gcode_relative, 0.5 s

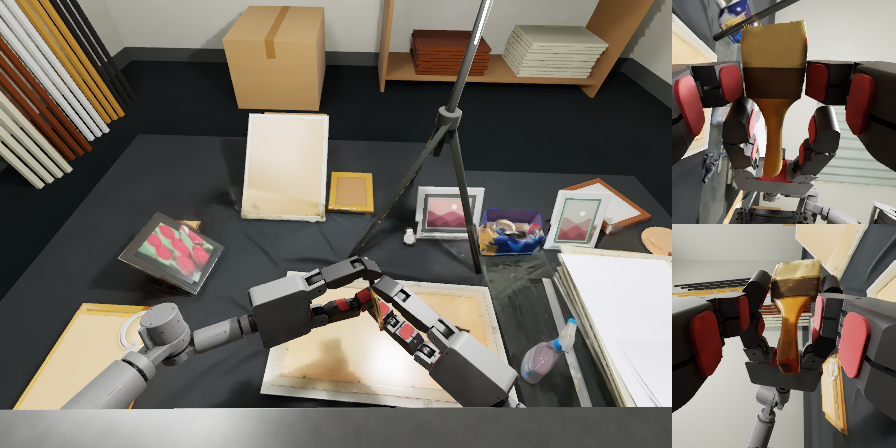R 499 -102 308, 72 70 2, 1 2 -100, 91. L 549 -96 304, 38 -92 -2, 5 0 100, 51. Base. Camera 137 1 964, 67 -1 -74, -1 -100 0

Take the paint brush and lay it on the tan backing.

T1 G91 G1 X-36.2 Y-53.0 Z-4.0 A-0.8 B0.5 C-0.3 S106.0
T2 G91 G1 X-6.5 Y8.9 Z0.4 A-0.7 B0.3 C-0.9 S40.2
